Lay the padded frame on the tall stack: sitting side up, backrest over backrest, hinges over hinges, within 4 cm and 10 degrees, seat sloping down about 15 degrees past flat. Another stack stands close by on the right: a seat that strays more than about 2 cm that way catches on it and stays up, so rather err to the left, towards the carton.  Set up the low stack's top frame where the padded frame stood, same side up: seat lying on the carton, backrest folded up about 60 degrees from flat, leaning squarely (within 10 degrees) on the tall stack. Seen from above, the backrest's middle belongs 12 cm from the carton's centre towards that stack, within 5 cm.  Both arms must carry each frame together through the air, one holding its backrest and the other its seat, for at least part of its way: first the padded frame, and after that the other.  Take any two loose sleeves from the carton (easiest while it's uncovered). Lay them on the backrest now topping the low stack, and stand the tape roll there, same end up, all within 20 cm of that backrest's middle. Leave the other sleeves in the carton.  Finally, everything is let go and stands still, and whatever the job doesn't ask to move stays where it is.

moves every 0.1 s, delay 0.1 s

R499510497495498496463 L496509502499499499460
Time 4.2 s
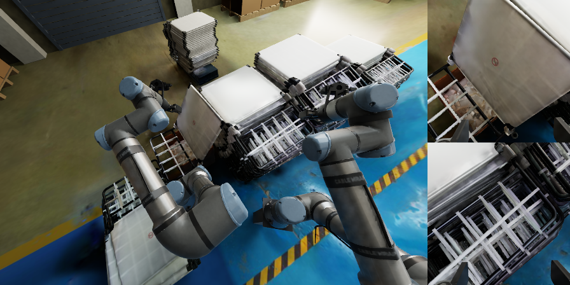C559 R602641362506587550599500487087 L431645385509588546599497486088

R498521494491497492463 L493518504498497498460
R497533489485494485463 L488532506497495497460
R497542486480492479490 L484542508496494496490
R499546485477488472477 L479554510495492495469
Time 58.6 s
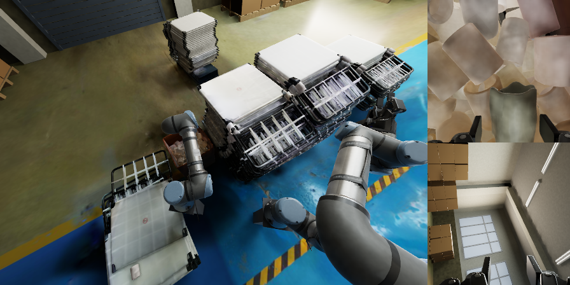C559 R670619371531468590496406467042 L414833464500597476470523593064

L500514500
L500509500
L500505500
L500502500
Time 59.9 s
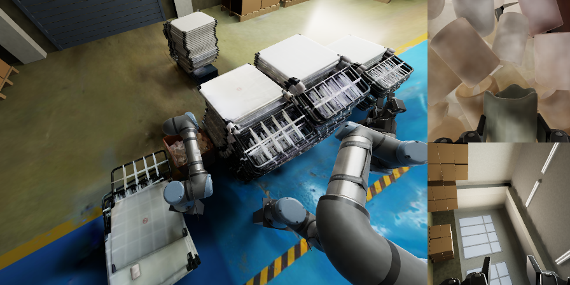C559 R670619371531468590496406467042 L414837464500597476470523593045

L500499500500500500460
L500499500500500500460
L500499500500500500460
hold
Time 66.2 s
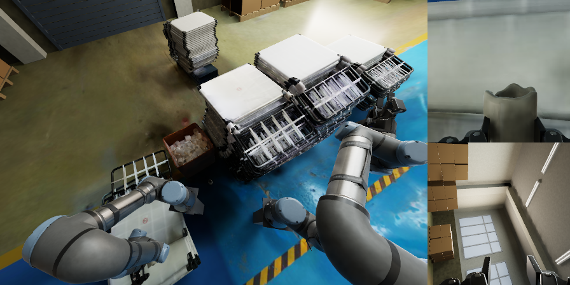C559 R670619371531468590496406467042 L380787202503600496413501450045

L508548492
L504539496
L502526498
L501516499
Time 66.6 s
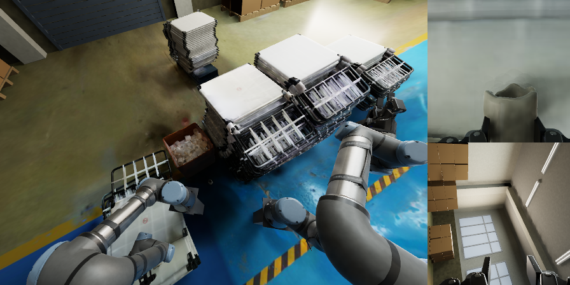C559 R670619371531468590496406467042 L382798201503600496414500448045

L500509499
L500505500
L500502500
hold
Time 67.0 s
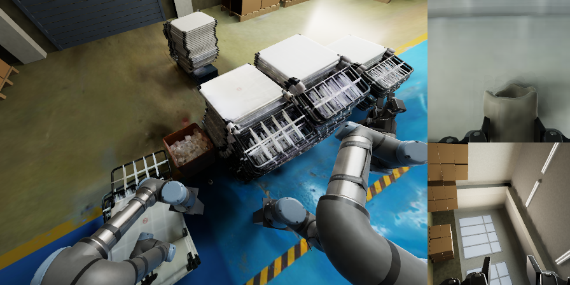C559 R670619371531468590496406467042 L382800200503600496414500448045

hold
hold
hold
L500499500500500500525
L500499500500500500525
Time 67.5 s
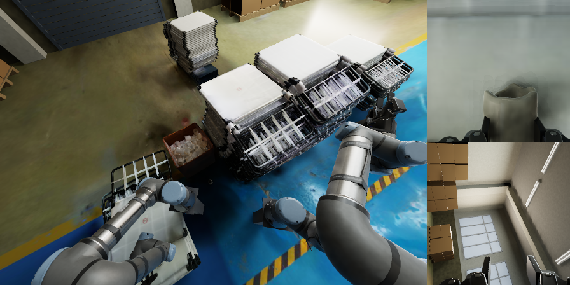C559 R670619371531468590496406467042 L382801200503600496414500448045

L500499500500500500525
L500499500499500500525
L500499500500500500524
L500499500500500500509
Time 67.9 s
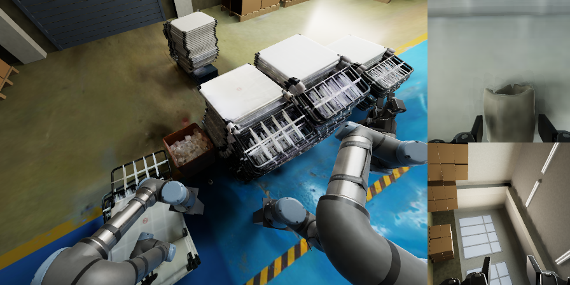C559 R670619371531468590496406467042 L382800201503600496414500448070

hold
hold
hold
hold
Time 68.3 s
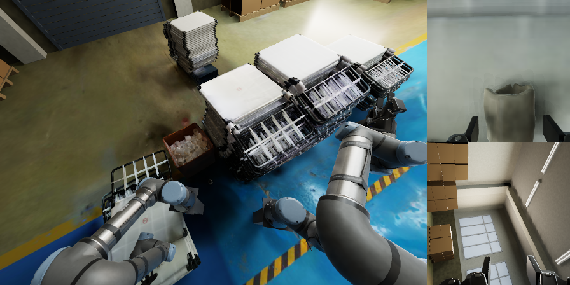C559 R670619371531468590496406467042 L382800201503600496414500448070

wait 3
L500491499
L500482499
L499466500
L499453501
L490444514500501500500
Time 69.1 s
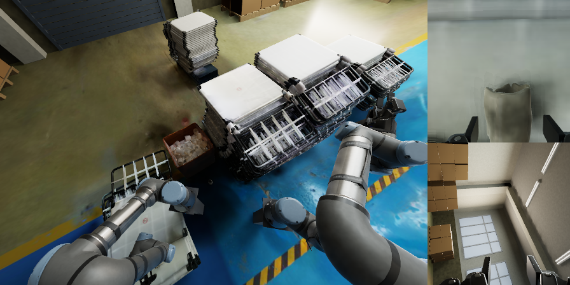C559 R670619371531468590496406467042 L382795200503600496414500448070

L481439527
L465451549500503500500
L451464568500504500500
L440479583500505500500
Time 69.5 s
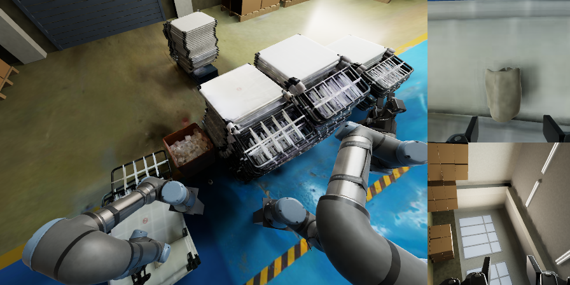C559 R670619371531468590496406467042 L376782207503600496414500449070

L434489592500505501500
L431495597500506501500
L431498600500506501500
L434499603500506501500
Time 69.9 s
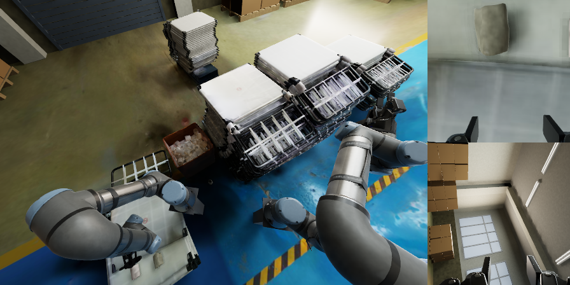C559 R670619371531468590496406467042 L359779229502600496411500454070

L438500607500506501500
L448500612501506501500
L457500615501506501500
L470500619501506500500
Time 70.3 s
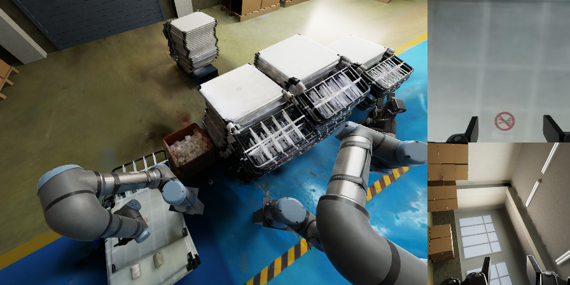C559 R670619371531468590496406467042 L346779251501600496409499457070

L482500622500506500500
L496500623500505500500
L508500623500505500500
L522500621500505500500
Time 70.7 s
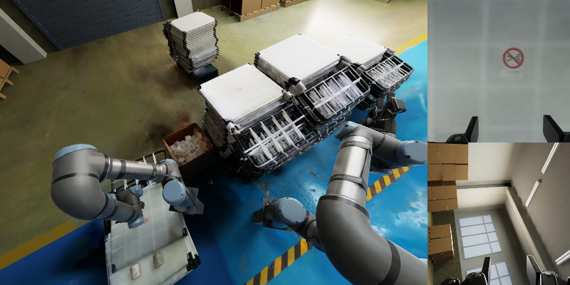C559 R670619371531468590496406467042 L339779283500600496407499462070

L531500619501505501500
L541500616501505501500
L548500614501505501500
L553500612501505500500
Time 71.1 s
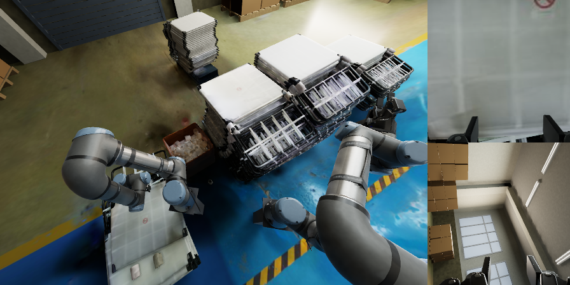C559 R670619371531468590496406467042 L345779309500600496406499466070

L556500611501505500500
L560500609501505500500
L563500607500505500500
L569500603500505500500
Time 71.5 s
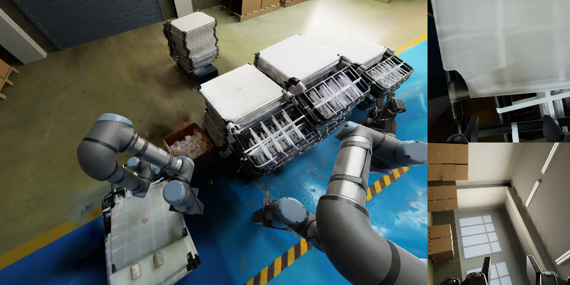C559 R670619371531468590496406467042 L357779336499600497405499470070

L574500600500505500500
L582500592501506500500
L589500586501506500500
L598501574501506500500
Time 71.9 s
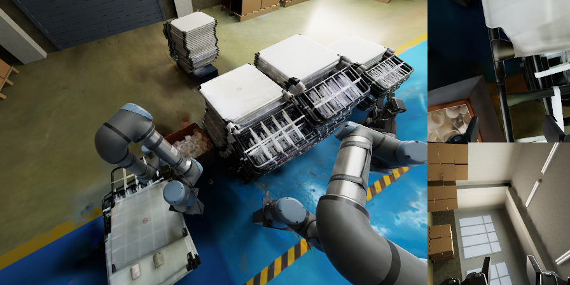C559 R670619371531468590496406467042 L374779360499600498403498474070

L605501564501507499500
L613501547501507499500
L618502534501507499500
L620510518500507499500
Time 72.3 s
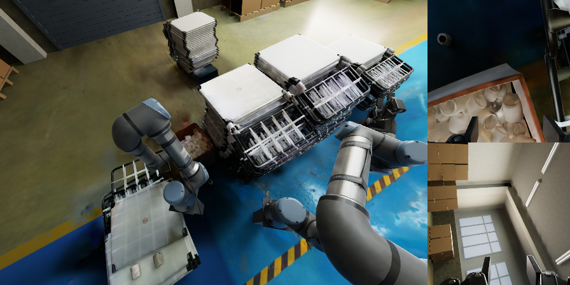C559 R670619371531468590496406467042 L398779377499600499402499479070

L621519506500507499500
L613538494500506499500
L605554486500505499500
L589573477500504500500
